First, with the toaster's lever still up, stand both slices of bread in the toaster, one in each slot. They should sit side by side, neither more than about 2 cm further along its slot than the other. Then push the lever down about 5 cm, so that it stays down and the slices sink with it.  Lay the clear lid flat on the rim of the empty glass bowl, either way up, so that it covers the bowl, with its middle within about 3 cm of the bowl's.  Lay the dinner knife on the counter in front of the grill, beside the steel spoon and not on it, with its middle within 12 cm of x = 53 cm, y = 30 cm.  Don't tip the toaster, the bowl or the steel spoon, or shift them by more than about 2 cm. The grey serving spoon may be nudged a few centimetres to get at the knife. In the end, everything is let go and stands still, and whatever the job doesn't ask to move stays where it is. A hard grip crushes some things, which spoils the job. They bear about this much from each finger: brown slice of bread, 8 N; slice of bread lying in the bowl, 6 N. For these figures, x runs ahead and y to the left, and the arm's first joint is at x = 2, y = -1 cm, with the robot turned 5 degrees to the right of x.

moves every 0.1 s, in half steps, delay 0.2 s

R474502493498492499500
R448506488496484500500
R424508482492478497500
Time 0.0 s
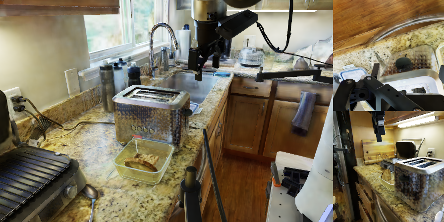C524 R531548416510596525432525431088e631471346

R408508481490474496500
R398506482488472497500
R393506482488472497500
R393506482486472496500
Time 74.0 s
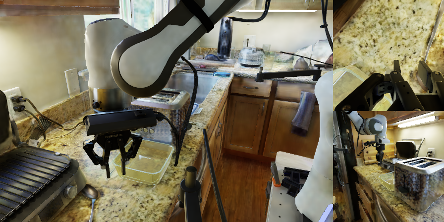C524 R468592363500600490407496463034e576473367

R540414594503472499500
R536412596503470499500
R533418604503470499500
R530426612504470500500
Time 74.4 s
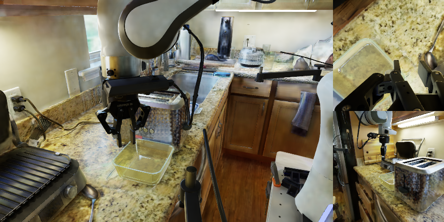C524 R474579376501599490412496452034e584470369

R528444613506472499500
R524458610506474499500
R515476581507480497500
R513484580508480498500
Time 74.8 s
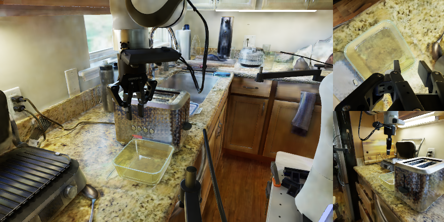C524 R478567390502599489419495441034e590468371

R514488585508480498500
R516490601508478498500
R519494612507478497500
R517498618507478497500
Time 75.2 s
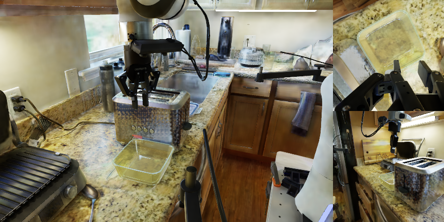C524 R481564400503599490424495435034e591468372

R514502616507478497500
R511506616508476495500
R509508615508476495500
R508508617508476495500
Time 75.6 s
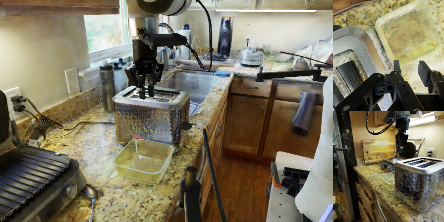C524 R485563415503599490430495428034e591469375

R510508618508478495500
R510508618508478495500
R512508619508478495500
R512506619506478494500
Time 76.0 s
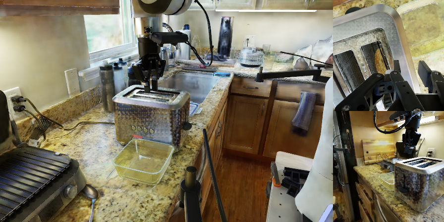C524 R487563429503600491438495422034e588470378

R512506619507478493500
R511506621507476493500
R511508621506476494500
R512508622506476494500
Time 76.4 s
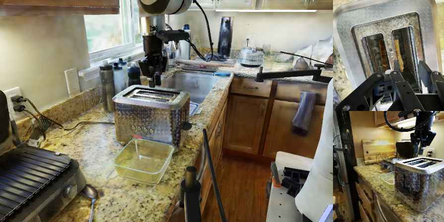C524 R490563443504600492445496417034e584471382

R512508622506478494500
R512508622506478494500
R512508622506478494500
R512508622506478494500
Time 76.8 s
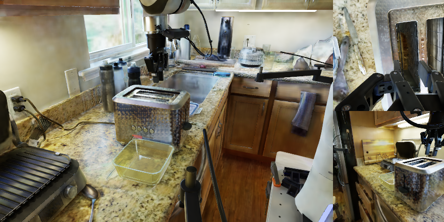C524 R493563457505600493453496412034e580474386

R512508622506478494500
R512512622506478494500
R512514622506478494500
R509532615506480494500
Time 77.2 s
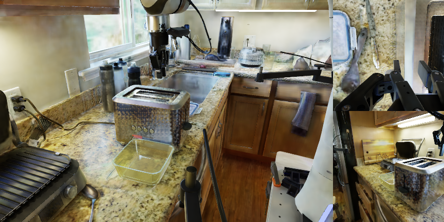C524 R495563472506600495462498408034e576478392

R507548609503482495500
R501574588503484495500
R494590569503488495500
R487602551504492498500
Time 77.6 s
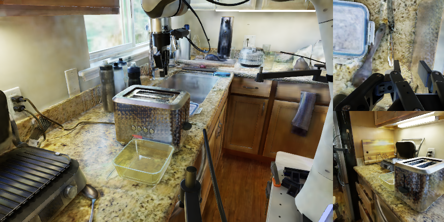C524 R498566485507600497469499405034e572483398

R481606538504494500500
R481606530503496502500
R482606524503496502500
R485606519502496504500
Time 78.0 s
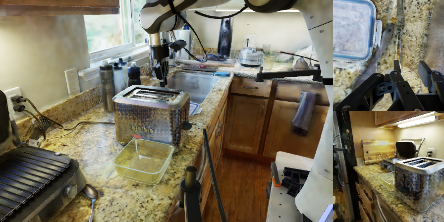C524 R497580489510599497472500404034e567488403

R488606516504498505500
R489602514503498507500
R491592511501498506500
R492578509
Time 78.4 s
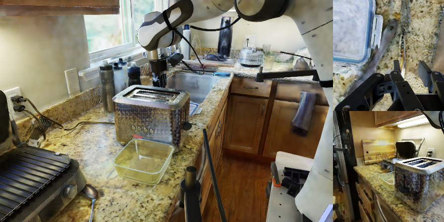C524 R496594490511599497473500404034e564493405

R492554512
R492544512503500507500
R494540510503500507500
R495538508501500506500
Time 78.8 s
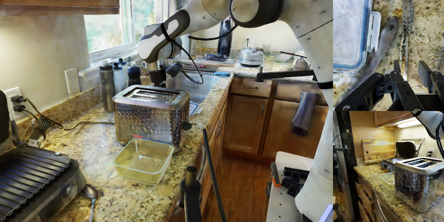C524 R495604490511599497473500404034e561496407

R495538508
R494538510
R495538511503500507500
R495536511503500507500
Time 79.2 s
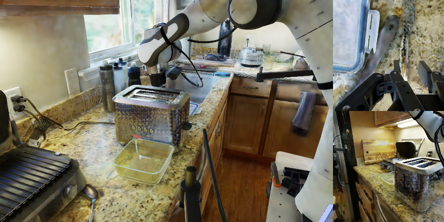C524 R495607489511599497473500404034e561497407

R496536510
R495530508
R494524510
R495518511
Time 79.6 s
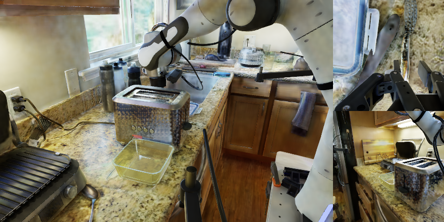C524 R495610489511599498474501404034e560498408

R495516511
R495514511
R495514511
R496514510
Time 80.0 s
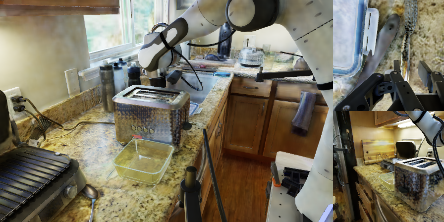C524 R495611489511599498474501404034e560498408

R498510506
R501506503
hold
hold
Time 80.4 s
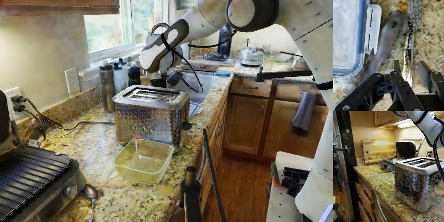C524 R494613491508600498473500404034e561499409

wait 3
R502510497499500502500
R504520493500500504500
R504522493
R505524492498502506500
R504520490497502508500
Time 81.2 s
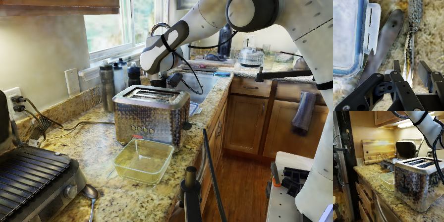C524 R494615490507600498473501404034e561499410

R504518490497502508500
R504516490496502507500
R503514492497500505500
R500514493
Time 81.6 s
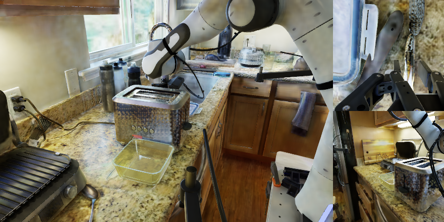C524 R495618490505600498472500404034e561499410

R499512494
R498508496
R498506496
R497504498
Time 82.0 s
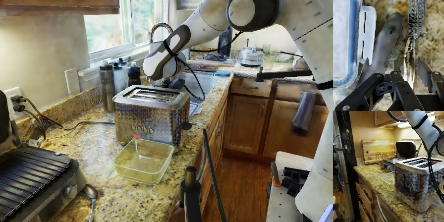C524 R495620489504600498472499404034e561499410

R497504498
R497504498498500503466
R498504499499500502466
R500504500499500502469
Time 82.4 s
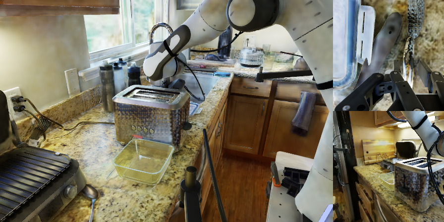C524 R495620489504600498472499404032e561499410

R500502500500500500479
R500502500500500500482
R500502500500500500482
R500502500500500500482
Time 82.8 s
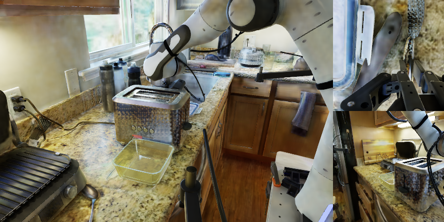C524 R495620489503600497472498404018e562498410

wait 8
R502456501
R502410501
R504364500
R508326498
R514354497
R520354494
R524356492500500493490
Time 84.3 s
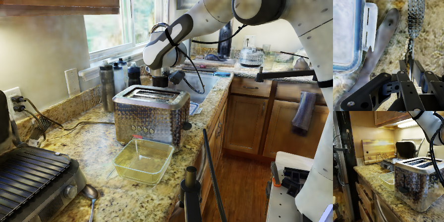C524 R494607490501600497472498404018e564494408

R527344487500500493490
R530330486501500491490
R530328467501504491490
R530334450503510492490
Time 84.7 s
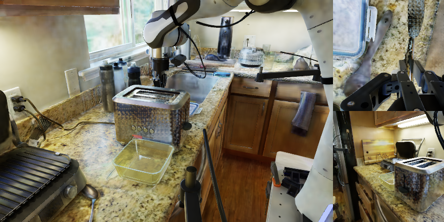C524 R494588488500600496473496404018e570487404

R524370430503516492490
R516404415504522490490
R515440403502524489490
R514464397502526489490
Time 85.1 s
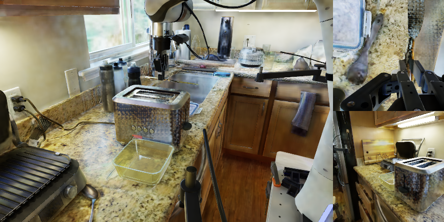C524 R495567482499600496470495405018e575481398

R516478396502528489490
R518480398504530490490
R517480399505530492490
R515480403507530493490
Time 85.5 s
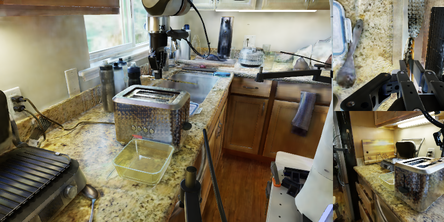C524 R492564468500600494461494408018e579476392

R514480404508530495490
R513480406508530495490
R514480407508530495490
R513480409508530495490
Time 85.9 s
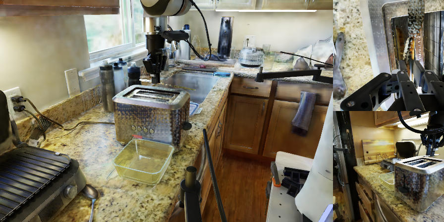C524 R490564453500600493449494414018e583473386

R513482409508530495490
R512482410508530495490
R512484410508528495490
R509484411509528496490
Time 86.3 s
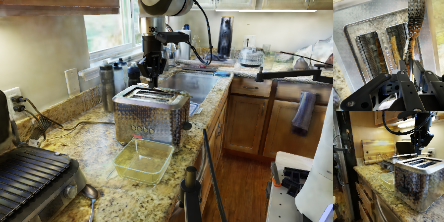C524 R488563438500600492439494421018e587470381

R508484413509530496490
R508484413509530496490
R508484413508530495490
R509486415508530495490
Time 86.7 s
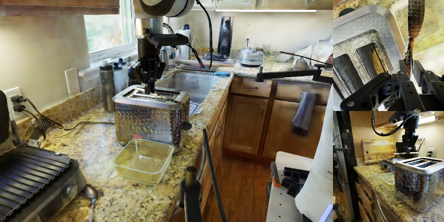C524 R485563424500600492430494429018e590469376

R506492416509528496490
R503498417508528498490
R501504417508528498490
R498508421507526497490
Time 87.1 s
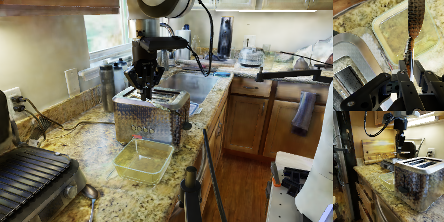C524 R483564410500600493422496437018e592468373

R497516422507526497490
R495520426506524499490
R493528429506524499490
R490534430506522499490
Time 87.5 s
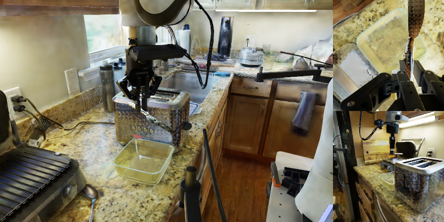C524 R481567396500600493416496445018e593468370

R485540434506522499490
R482548436504520498490
R478554441504518498490
R478558446504516498490
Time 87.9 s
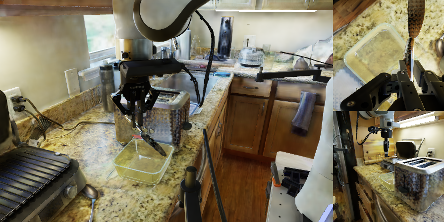C524 R478573384499600494412496452018e591468369

R477560447505516496490
R476560449507516497490
R473560449507516497490
R473560449507514497490
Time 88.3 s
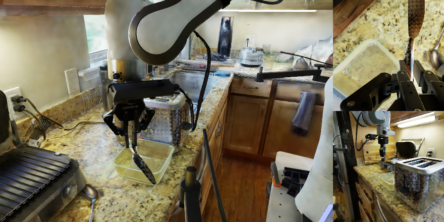C524 R475583374499600493409496458018e585470369

R471560448507514497490
R470560450508514498490
R469562452508512498490
R467564455506512499490
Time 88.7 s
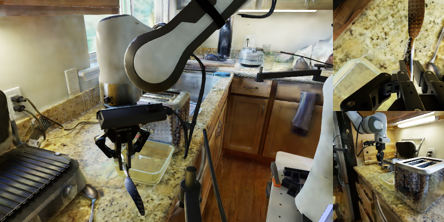C524 R472593365499600493407497463018e578472370

R467570462506510499490
R470570473506510499490
R475552484506508499490
R478544493506506499490
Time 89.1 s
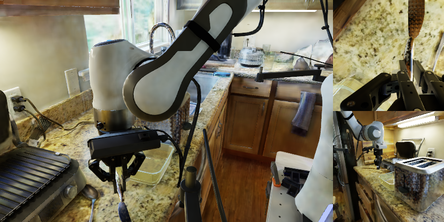C524 R469604357499600493406497466018e571476370

R479536499507504500490
R483532501508504498490
R485528502508504498490
R485522502507504500490
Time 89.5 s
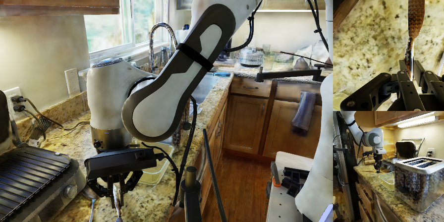C524 R468613355499600493405497467018e565479370

R485512505507504500490
R487508509507504500490
R487508509508504498490
R487510509508504498490
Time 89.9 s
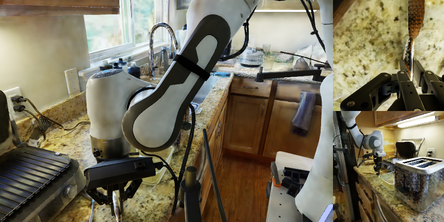C524 R467617354499600492405497468018e562482371

R487512509507504500490
R486512510509502501490
R488508511509502501490
R491504511508504498490
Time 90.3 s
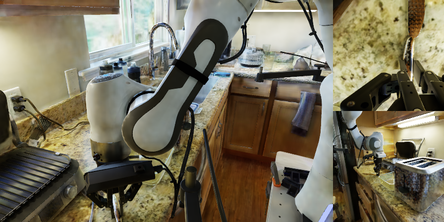C524 R467619353499600492405497468018e561482371

R491502511508504498490
R492502509508504498490
R494502510508504498490
R494502510508504498490
R495502508507502497490
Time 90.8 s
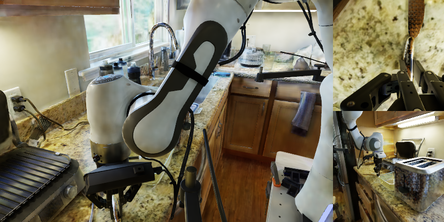C524 R467620354499600493405497468018e560483371

R496502507
R500502504
R502502504
R503502502
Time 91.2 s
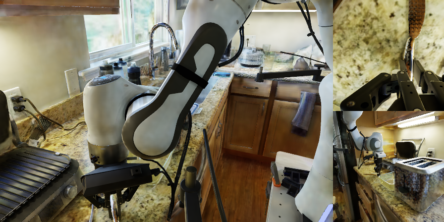C524 R466620354499600496405497469018e560483370

R504502500
R504502500
R504502500
R504502500
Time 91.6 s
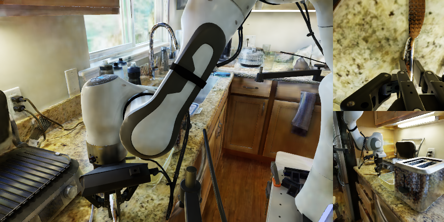C524 R465620355500600496405498469018e559483370

R504502500
R504502500
R504502500
R504502500500500500518
R504502500500500500518
R504502500500500500518
R504502500500500500517
R500498500499500502508
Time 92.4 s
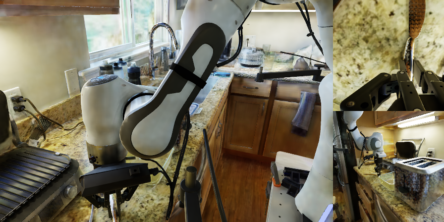C524 R466620355500600496405499469023e559484370

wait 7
R501456503
R501416506
R506380516499498502500
R515354524500496500500
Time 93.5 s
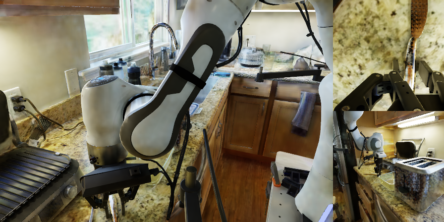C524 R466620355500600496405499469036e560483370

R525352539500490500500
R533360552499486502500
R540374564497484501500
R546384570498484499500
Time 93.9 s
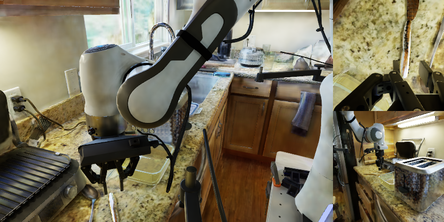C524 R465603361499600498405498468036e569477370

R546388572498482499500
R545390571499482502500
R542392572499482502500
R543394575499482502500
